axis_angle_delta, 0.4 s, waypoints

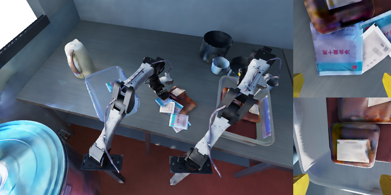R 382 -506 195, 19 -14 -97, -93 28 -23, 82. L 392 -78 78, -16 -35 -92, -83 -46 32, 94. Camera -179 -20 890, 56 3 -83, 3 -100 -1

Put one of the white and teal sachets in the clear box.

right position: 0.0 0.0 0.0; rotation: -0.58 -0.81 -0.01 0.1; gripper: 8.2
left position: 0.0 -2.3 -6.0; rotation: 0.36 0.07 0.93 1.5
